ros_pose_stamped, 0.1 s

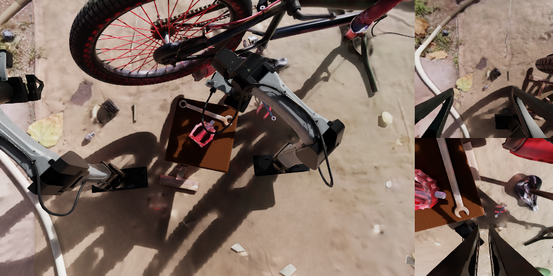R 204 -143 312, 2 1 -100, 85 -52 1, 18. L 276 473 424, 50 1 -87, -2 -100 -2, 98. Camera -46 -21 1158, 16 -2 -99, -10 -100 0
right_pose: {position: {x: 0.2041, y: -0.1433, z: 0.3120}, orientation: {x: -0.873, y: -0.488, z: -0.011, w: 0.000}}
right_gripper: {position: 0.0184}
left_pose: {position: {x: 0.2765, y: 0.4728, z: 0.4241}, orientation: {x: -0.966, y: 0.011, z: -0.257, w: 0.008}}
left_gripper: {position: 0.0982}

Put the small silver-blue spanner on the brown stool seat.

right_pose: {position: {x: 0.2087, y: -0.1749, z: 0.2979}, orientation: {x: -0.875, y: -0.483, z: -0.004, w: 0.008}}
right_gripper: {position: 0.0183}
left_pose: {position: {x: 0.2765, y: 0.4728, z: 0.4242}, orientation: {x: -0.966, y: 0.011, z: -0.257, w: 0.008}}
